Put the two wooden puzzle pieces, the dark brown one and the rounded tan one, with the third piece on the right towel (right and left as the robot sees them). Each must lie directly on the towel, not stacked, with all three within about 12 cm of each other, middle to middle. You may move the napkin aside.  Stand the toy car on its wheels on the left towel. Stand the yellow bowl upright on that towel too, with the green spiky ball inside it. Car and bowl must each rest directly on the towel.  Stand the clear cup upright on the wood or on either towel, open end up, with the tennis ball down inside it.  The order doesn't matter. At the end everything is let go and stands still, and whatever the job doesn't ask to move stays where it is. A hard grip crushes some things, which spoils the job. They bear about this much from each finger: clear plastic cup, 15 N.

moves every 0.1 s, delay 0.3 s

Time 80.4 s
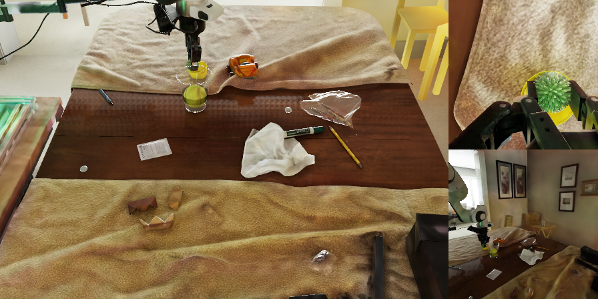C541 R474699568497600502476498597036e397569506

R507504501
R505504501
R503503501
hold
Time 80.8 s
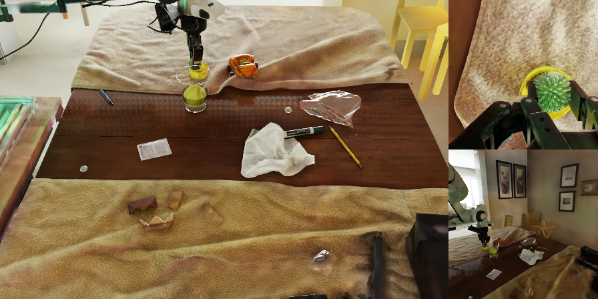C541 R475699569499600501476499597036e398569506

hold
hold
R499498499
R498499499
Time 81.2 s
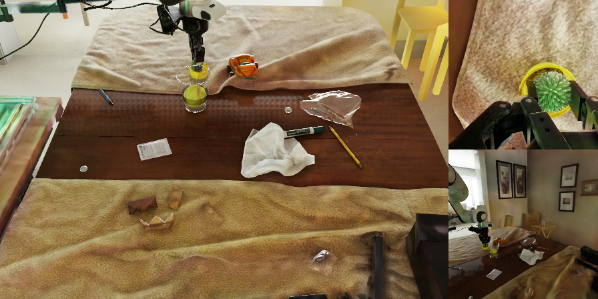C541 R477700569500600500477500597036e399571506

R498499499
R498499499
R498499499
R498499499
R498499499
R498499499500500500514
R498498499500500500511
R498498499500500500511
R498498499500500500507
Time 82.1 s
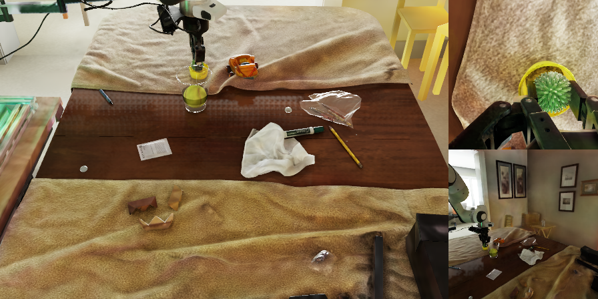C541 R477700569500600500477500597036e399571506

R498488499
R498477498
R498454498
R497435498
